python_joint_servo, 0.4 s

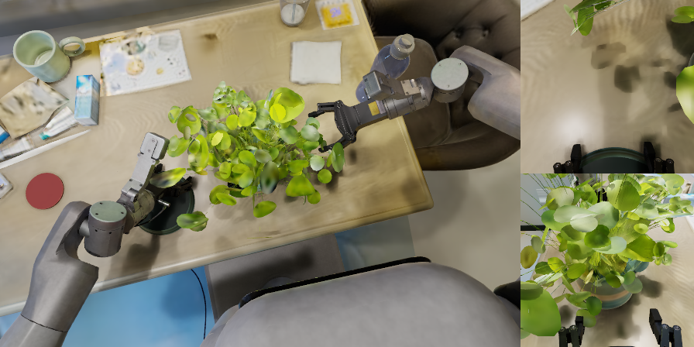R joints 51 64 -81 -88 50 -16 56, 359 -153 137, 1 91 -42, 100 -2 0, 70. L joints 2 56 28 -113 -45 42 -2, 382 186 24, 48 -39 -78, -63 -78 0, 70. Camera 131 42 871, 23 -6 -97, -27 -96 0
right.servo_j([0.882, 1.109, -1.414, -1.528, 0.879, -0.272, 0.971])
right.gripper.move(0.070)
left.servo_j([0.032, 0.982, 0.496, -1.973, -0.788, 0.733, -0.043])
left.gripper.move(0.070)

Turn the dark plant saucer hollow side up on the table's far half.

left.servo_j([0.157, 1.078, 0.435, -2.022, -0.826, 0.653, -0.034])
